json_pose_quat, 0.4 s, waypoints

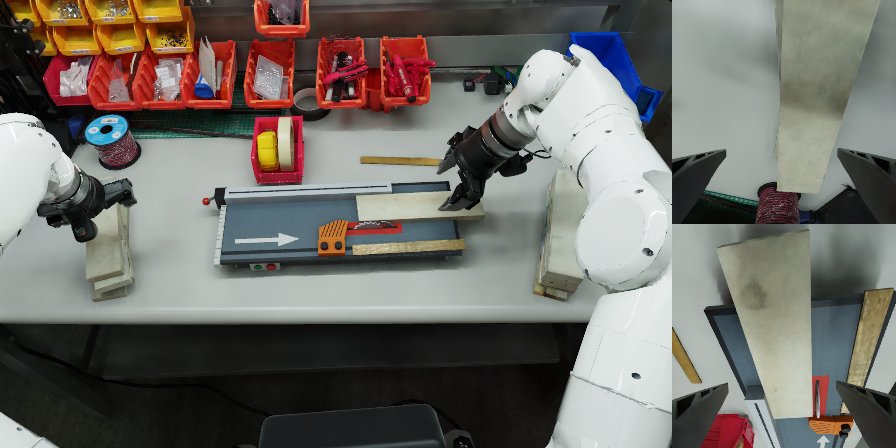R 573 -194 121, 11 44 -89, -99 14 -5, 80. L 575 428 119, 38 9 -92, -28 96 -2, 81. Camera -19 0 874, 57 0 -82, -5 -100 -4
{"right": {"position": [0.573, -0.194, 0.121], "rotation": [0.193, -0.641, 0.730, 0.135], "gripper": 0.080}, "left": {"position": [0.575, 0.428, 0.119], "rotation": [0.199, -0.141, 0.970, 0.016], "gripper": 0.081}}

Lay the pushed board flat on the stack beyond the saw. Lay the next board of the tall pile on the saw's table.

{"right": {"position": [0.578, -0.177, 0.120], "rotation": [0.182, -0.685, 0.690, 0.144], "gripper": 0.081}, "left": {"position": [0.573, 0.454, 0.118], "rotation": [0.203, -0.109, 0.973, 0.023]}}
